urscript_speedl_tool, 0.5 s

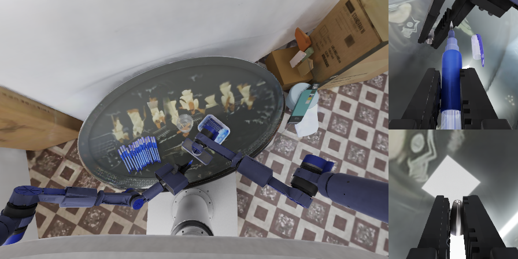R 17 914 74, 1 100 -1, 79 -1 -61, 6. L -31 876 11, 71 45 54, 70 -49 -52, 9. Base. Head 0 76. Camera 932, 0 97 22, 100 0 0

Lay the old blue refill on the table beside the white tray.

speedl(in_tool([0.000, 0.000, 0.002, 0.00, 0.00, 0.00]), a=5) # right
rq_move(193) # right
speedl(in_tool([0.000, 0.000, 0.000, 0.00, 0.00, 0.00]), a=5) # left
rq_move(255) # left
set_base([0.000, 0.000, 0.000])
set_head([0.00, 0.00])
